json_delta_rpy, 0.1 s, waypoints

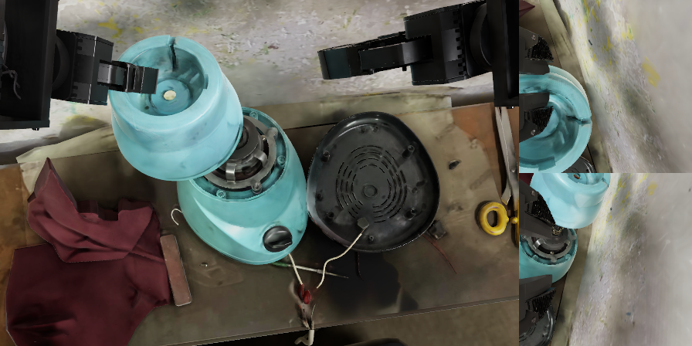R 422 -110 387, 51 35 -78, 23 -94 -27, 43. L 471 133 347, 43 -20 -88, -39 -92 3, 20. Camera 163 42 806, 34 -7 -94, -21 -98 0

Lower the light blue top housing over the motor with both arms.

{"right": {"position": {"x": 3.4, "y": 21.8, "z": 4.3}, "rotation": {"roll": 0.2, "pitch": 1.5, "yaw": 0.2}}, "left": {"position": {"x": -6.1, "y": -23.0, "z": -0.2}, "rotation": {"roll": 0.0, "pitch": 0.3, "yaw": 2.0}, "grip": 0.00}}
